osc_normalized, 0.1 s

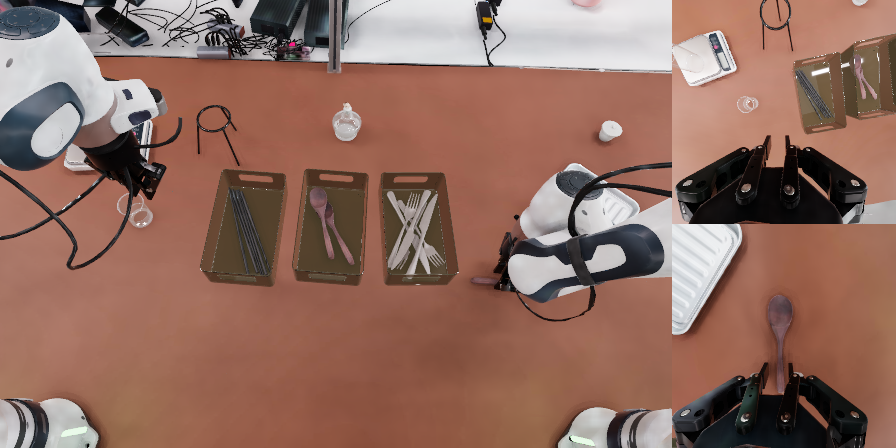R 336 -374 28, -8 1 -100, -99 13 8, 35. L 403 345 264, 0 0 -100, -24 -97 0, 27. Camera -5 5 961, 45 -1 -89, 1 -100 2

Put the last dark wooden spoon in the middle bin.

[0.001, 0.001, -0.011, 0.000, 0.000, 0.000, 0.22, 0.000, 0.000, 0.000, 0.000, 0.000, 0.000, 0.40]
